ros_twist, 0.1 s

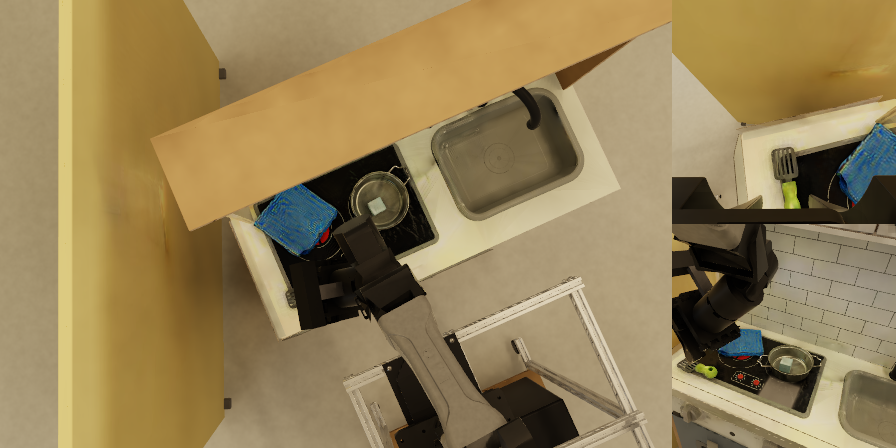R 305 111 57, 12 69 -71, 97 -22 -5, 45. Camera 346 70 1032, 5 -2 -100, -40 -92 0

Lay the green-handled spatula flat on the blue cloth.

twist: {linear: {x: -0.009, y: 0.001, z: -0.004}, angular: {x: -0.02, y: 0.04, z: 0.00}}
gripper: {position: 0.046}
